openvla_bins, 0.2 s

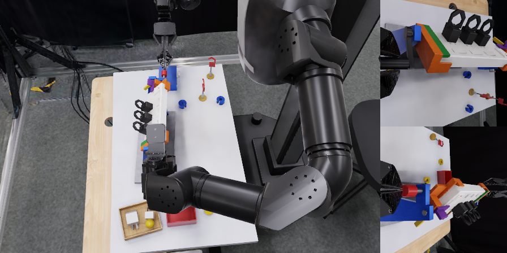R -93 -220 1282, 1 99 -12, -100 0 0, 0. L -81 96 1053, 1 -13 99, 100 -1 -1, 18. Camera 1192, 0 -53 -85

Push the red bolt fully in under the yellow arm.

128 128 128 128 128 129 0 124 124 122 128 128 128 6
